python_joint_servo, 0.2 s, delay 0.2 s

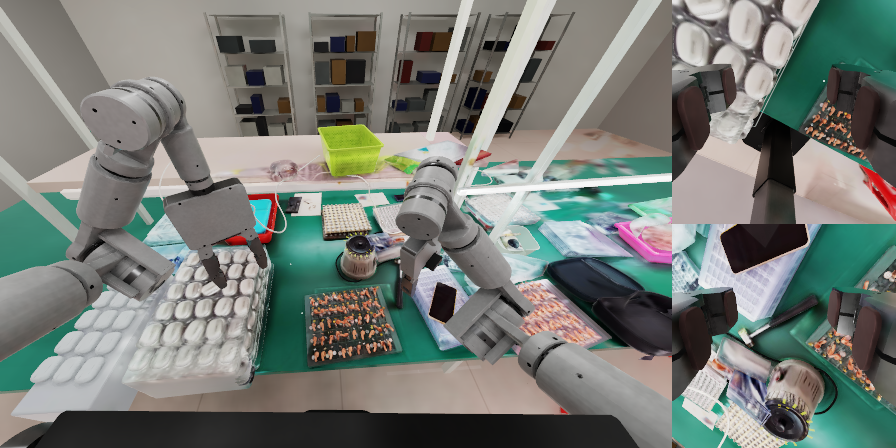R joints 154 -103 44 92 31 -144 18, 488 -270 212, 20 -22 -96, -63 72 -30, 101. L joints -152 -85 133 -109 -68 137 -117, 450 277 293, 0 0 -100, 55 -83 0, 102. Torso joints 330. Base. Camera 60 -1 818, 76 1 -65, 1 -100 0
right.servo_j([2.687, -1.803, 0.767, 1.599, 0.545, -2.508, 0.312])
right.gripper.move(0.101)
left.servo_j([-2.658, -1.481, 2.314, -1.894, -1.194, 2.396, -2.038])
left.gripper.move(0.102)
torso.move(0.330)
base.move(0.000, 0.000, 0.000)

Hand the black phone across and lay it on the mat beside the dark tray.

right.servo_j([2.663, -1.759, 0.928, 1.581, 0.532, -2.549, 0.656])
left.servo_j([-2.642, -1.627, 2.414, -1.850, -1.126, 2.356, -2.321])
base.move(0.000, 0.000, -0.001)
